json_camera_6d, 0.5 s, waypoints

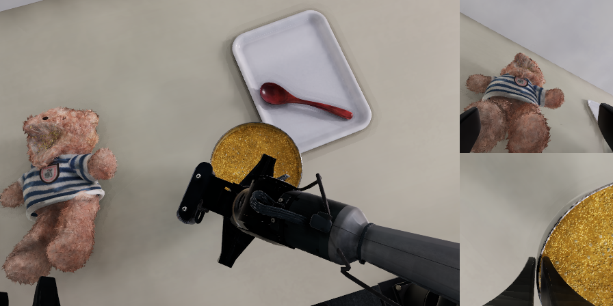R 15 88 695, -12 12 99, 40 -90 16, 4. L -271 185 577, -10 -88 46, 81 -34 -49, 99. Camera 798, 1 -23 -97
{"right": {"position": [0.015, 0.088, 0.695], "rotation": [-0.909, -0.413, -0.059, 0.399, -0.902, 0.162], "gripper": 0.004}, "left": {"position": [-0.271, 0.185, 0.577], "rotation": [-0.585, -0.323, -0.744, 0.806, -0.340, -0.486], "gripper": 0.099}}

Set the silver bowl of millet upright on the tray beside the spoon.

{"right": {"position": [0.083, -0.087, 0.723], "rotation": [-0.908, -0.413, -0.063, 0.398, -0.901, 0.174], "gripper": 0.000}, "left": {"position": [-0.271, 0.185, 0.577], "rotation": [-0.585, -0.322, -0.744, 0.805, -0.339, -0.486], "gripper": 0.099}}
